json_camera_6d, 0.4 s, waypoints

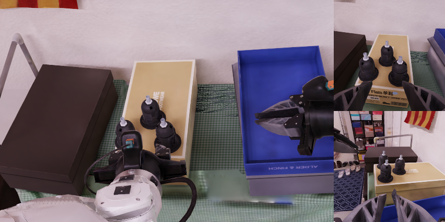R 169 20 912, -85 8 53, 28 -77 57, 15. L -36 69 910, 6 -33 94, 99 -9 -9, 46. Camera 957, -14 -61 -78
{"right": {"position": [0.169, 0.020, 0.912], "rotation": [-0.449, -0.631, -0.632, 0.285, -0.772, 0.568], "gripper": 0.015}, "left": {"position": [-0.036, 0.069, 0.910], "rotation": [-0.116, -0.939, -0.324, 0.992, -0.091, -0.092], "gripper": 0.046}}

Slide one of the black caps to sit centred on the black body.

{"right": {"position": [0.169, 0.020, 0.912], "rotation": [-0.448, -0.631, -0.633, 0.285, -0.772, 0.568], "gripper": 0.015}, "left": {"position": [-0.031, 0.081, 0.906], "rotation": [-0.152, -0.929, -0.339, 0.988, -0.141, -0.057], "gripper": 0.045}}
